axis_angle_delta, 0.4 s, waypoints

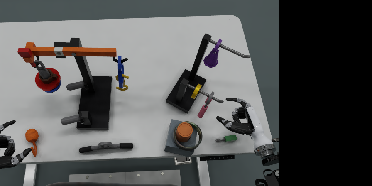R 382 -337 115, 56 80 20, 82 -58 -1, 65, tips -69 102 190, -73 185 203, -73 119 151, -92 124 140, -112 128 130. L 320 275 161, 48 -85 20, 87 49 -2, 91, tips 46 89 183, 46 210 187, 53 127 144, 74 131 135, 95 135 126. Camera 82 -48 894, 44 -3 -90, -7 -100 0

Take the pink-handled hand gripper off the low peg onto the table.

right position: 2.5 3.8 -1.5; rotation: -0.25 -0.81 0.53 0.6; gripper: 7.3; thumb: 0.0 0.0 0.0; index: 0.0 0.1 0.0
